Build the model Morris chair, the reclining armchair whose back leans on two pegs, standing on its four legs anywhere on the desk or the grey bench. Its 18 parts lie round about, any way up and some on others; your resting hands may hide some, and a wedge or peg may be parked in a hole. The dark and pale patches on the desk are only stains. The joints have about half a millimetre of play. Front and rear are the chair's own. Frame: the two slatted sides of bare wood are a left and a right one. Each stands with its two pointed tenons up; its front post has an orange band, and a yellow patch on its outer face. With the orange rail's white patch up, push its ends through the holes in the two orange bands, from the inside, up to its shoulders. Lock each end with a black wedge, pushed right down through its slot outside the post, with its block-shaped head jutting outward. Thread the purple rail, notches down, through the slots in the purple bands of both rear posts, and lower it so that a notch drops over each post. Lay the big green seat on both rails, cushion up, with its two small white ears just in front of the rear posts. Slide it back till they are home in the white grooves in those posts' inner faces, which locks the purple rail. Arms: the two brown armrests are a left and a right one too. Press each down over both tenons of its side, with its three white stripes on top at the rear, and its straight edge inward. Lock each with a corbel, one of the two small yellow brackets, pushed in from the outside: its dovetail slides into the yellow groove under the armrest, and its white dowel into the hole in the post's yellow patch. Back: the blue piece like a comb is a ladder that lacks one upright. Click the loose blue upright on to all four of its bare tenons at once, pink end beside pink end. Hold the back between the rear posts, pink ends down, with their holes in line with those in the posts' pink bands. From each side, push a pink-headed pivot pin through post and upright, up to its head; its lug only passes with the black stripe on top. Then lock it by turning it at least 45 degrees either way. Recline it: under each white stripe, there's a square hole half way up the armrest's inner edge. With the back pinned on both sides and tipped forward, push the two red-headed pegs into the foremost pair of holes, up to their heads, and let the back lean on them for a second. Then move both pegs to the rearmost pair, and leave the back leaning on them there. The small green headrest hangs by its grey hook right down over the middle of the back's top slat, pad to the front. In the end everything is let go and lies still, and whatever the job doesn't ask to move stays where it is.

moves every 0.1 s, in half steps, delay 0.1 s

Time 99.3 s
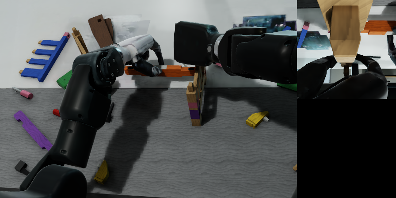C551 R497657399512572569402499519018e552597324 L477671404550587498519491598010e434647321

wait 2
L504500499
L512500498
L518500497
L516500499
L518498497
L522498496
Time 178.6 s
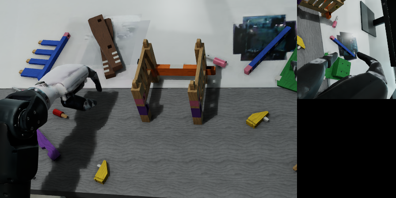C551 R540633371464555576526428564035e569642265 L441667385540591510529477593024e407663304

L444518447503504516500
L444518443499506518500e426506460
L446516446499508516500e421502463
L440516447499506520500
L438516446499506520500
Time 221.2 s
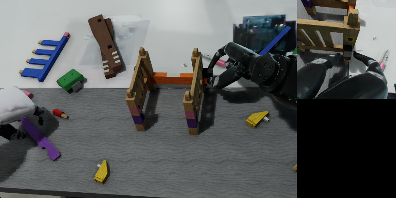C551 R503666394429570512513496599023e558608316 L402675375501600502575498566035e345629306

R500494502
R501494504 L500508500
R500496502 L502516498
L504520497
L505518495e499494504
L503520493e497492505
L499520496
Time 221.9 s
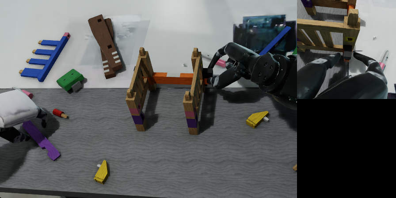C551 R503666394429570512513496599023e558608316 L403679374502600502575498566035e345629306

L498510502
L500506502500500500488
L500506502500500500488
Re497490505 L498506502500500500471
Re497490505 L500504500502500500476
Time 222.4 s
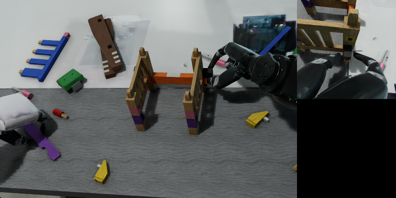C551 R503666393429569512513496599023e558608316 L402680375501600501575498566024e345629306

L502502500500500502485
R498496502 L502502498500502502485e499494504
L502504498500502500485
L502504498
L502504498
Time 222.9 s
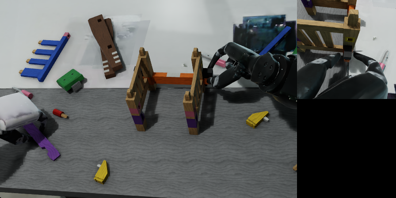C551 R503666394429570512513496599023e558607317 L403680375501600502575498566020e345628307

hold
hold
L510474498504502497490
L520448501509502494490
L539438501519506491490
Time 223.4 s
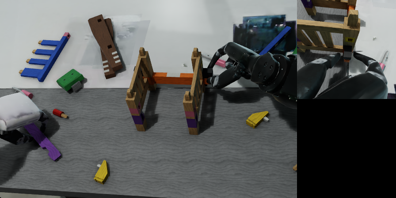C551 R503666394429569512513496599023e558607317 L404679374502600503576496565020e345628307

L549438504524508488490
L545454500520508488490
L546456498520506488490
L551452499524506488490
L551454499522508486490
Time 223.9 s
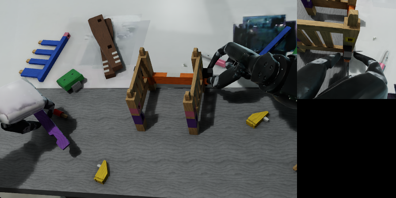C551 R503666394429569512513496599023e558607317 L415666375510597520578479559020e345629306

L551456499522508486490
L553452501524508488490
L548458498520506488490
R510488498 L551458499522506486490
R518478497 L557452500526508485490
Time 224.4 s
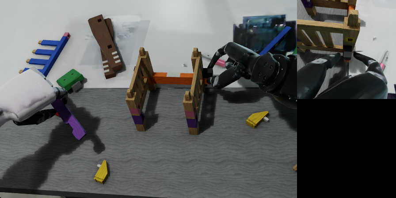C551 R503666393429569512513496599024e558607317 L427656375521590537579462548020e349634307

R522476498 L551462499520508488490
R523478494503504504500 L553462499522510486490
R522482486503508508500 L559456502526510485490
R518490487501506506500 L547466500518506489490
R515496481502508510496 L553468501522506486490
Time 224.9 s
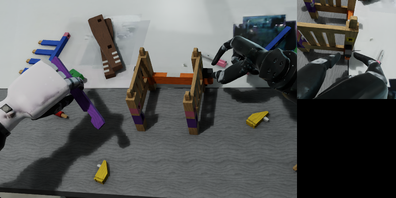C551 R506660392427567515515494599024e562604314 L439647375533579551578446533020e355640308

R510494476505510515500 L562462504530508485490
R508500478502506512500 L547476500518508489490
R511502472502510514500 L547478502518508487490
R511492468508516521500 L558472504528508485490
R507500470503510516500 L545478502518506489490e545530500
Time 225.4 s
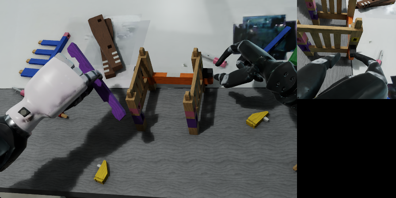C551 R508657388422557524524491597024e567606309 L451641375544563564573434516020e363646309

R510504464503512516500 L551482499518506489490e549532500
R510492462508516525500 L559476502528508485490
R510494452509516529500 L571480500529510481490
R514502449506518525500 L575484501530512483490
R512502451506518525500 L575486501530510483490
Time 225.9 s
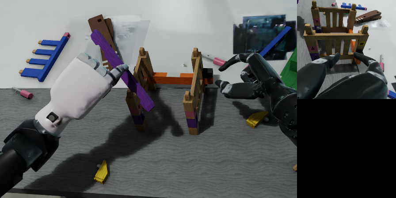C551 R509653380416538539538490592024e572613300 L466636375555542572565425494020e376653310

R508498452506516525500 L572488504530510483490e586526506
R504498455506514525500 L567492503528510485490e585524502
R503498457506514525500 L560494506524508484490
R503500459506514523500e499556445 L552492505520506486490
R501500459506512521500e496562440 L546492506518504489490
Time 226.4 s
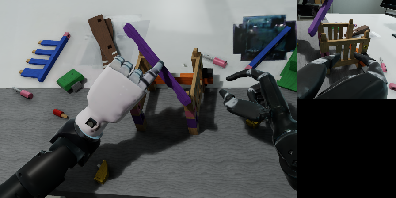C551 R511650371417515553552492585024e574621290 L482635375566517573554421470020e394658312

R505502459504514524500 L543492505519506491490e567504503
R505504457504516524500 L543494503517506491490e569504500
R502498455506516525500e481564436 L534492506512502490490
R499496458508514525500e474570431 L527492505511502492490
R501508467503510518500 L515490506507502495490
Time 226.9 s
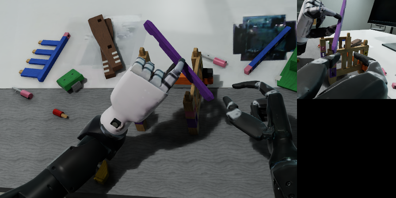C551 R513646362423494564564497577024e572633279 L491635375570502571547423456020e408659313

R492510479501510516500 L507492505
R486494490505510515500 L499492506e517504491
R483490495504504511500e464548468 L499492504e518506487
R486496500e466544467 L496492503
R492506503 L498498500
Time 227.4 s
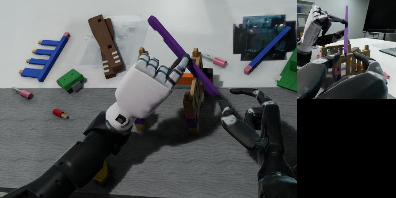C551 R511645360429484568569502573024e566643272 L493634376570499571545424454020e412658313

R489506506
R487502508e474526492
R488500512e470528489
R490502510498504500500
R492506503
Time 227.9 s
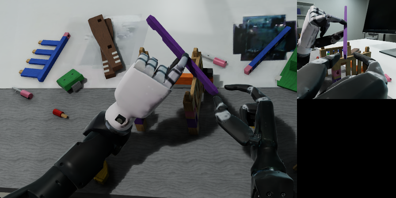C551 R509645362429484568569503572024e561648269 L493633376570498571545423454020e412658313

R496502499 Le507504493
Le507504493
hold
hold
hold
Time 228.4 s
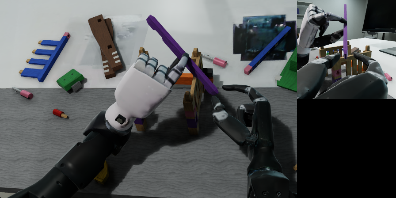C551 R508645362429484569570503572024e560649269 L493633376570498571545423454020e413659312

hold
hold
hold
hold
R495498505502500500500
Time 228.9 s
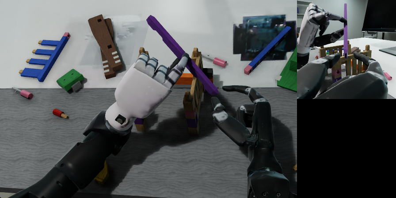C551 R508646362430484569570503572024e559650269 L493633376570498571545423454020e413659312

R490496510502500498500
R486494513502500498500
R488492512e481512505
R488492512502500500500e478514504
R488494512
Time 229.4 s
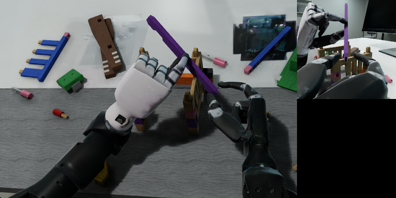C551 R506644364430485569570501571023e557651270 L493633376570498571545423454020e413659312

R489500508
R493498505502500498477
R496498503502500498477
hold
hold
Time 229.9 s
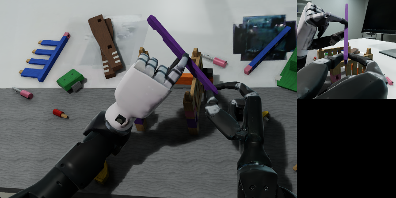C551 R504644365430485570570501571007e555652271 L493633376570498571545423454020e413659312

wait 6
L500500500500500500524
L500500500500500500524
L500500500500498500514
hold
hold
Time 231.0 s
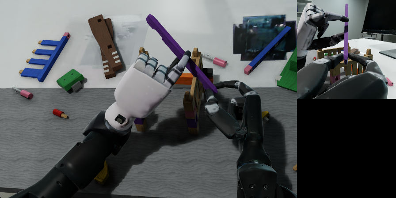C551 R504644365430485570570500571007e555652271 L493633376570498571545423454033e413659312

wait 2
L482500481502500502500
L465502461
R510476498497496496497 L471508471
R520450497497494492497 L484512491
R534428494498490486497 L496506499
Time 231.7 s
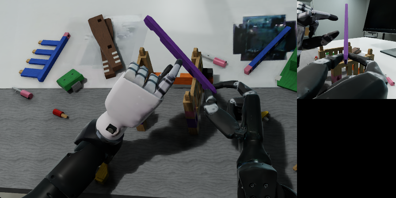C551 R504642365428487568569501572007e557650272 L489633371570497572545424453033e409661308

R542424495495486483497
R536438496497490484497
R546464494497488480497
R554490493490482477497
R567512491487480472497e578396481
